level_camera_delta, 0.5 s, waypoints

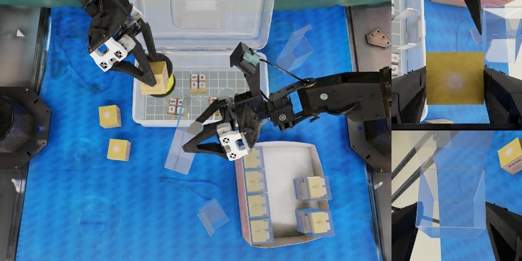R -3 479 88, -91 34 -25, 9 74 67, 51. L -77 442 200, 57 64 -51, -5 -60 -80, 39. Camera 678, 0 98 20, 100 0 0

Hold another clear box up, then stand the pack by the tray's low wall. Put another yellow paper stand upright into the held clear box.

R464498485504489484489 L547464474475517508489
